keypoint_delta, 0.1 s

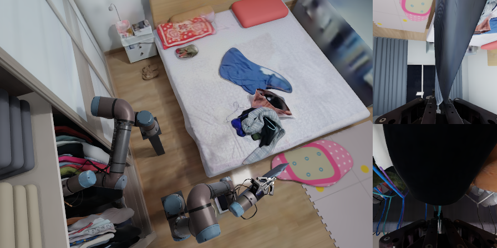R -752 1061 25, -92 12 -36, 37 0 -93, 4. L 526 1280 164, 82 7 57, -58 0 82, 5. Camera 1977, 0 93 38, 100 0 0

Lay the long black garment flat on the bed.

R506499503501501496498500504 L500500500503500496497500504
